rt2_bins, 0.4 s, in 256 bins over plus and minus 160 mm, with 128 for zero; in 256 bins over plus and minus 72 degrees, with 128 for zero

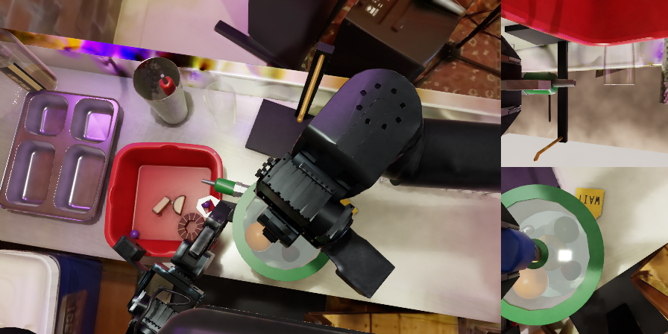R 245 -20 226, 1 0 -100, -83 55 -1, 40. L 244 85 139, 92 -39 0, 0 0 100, 42. Camera 183 25 802, 22 4 -97, 17 -99 0

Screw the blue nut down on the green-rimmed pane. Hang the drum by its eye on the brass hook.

0 125 129 116 128 128 157 255 128 128 128 128 128 128 255
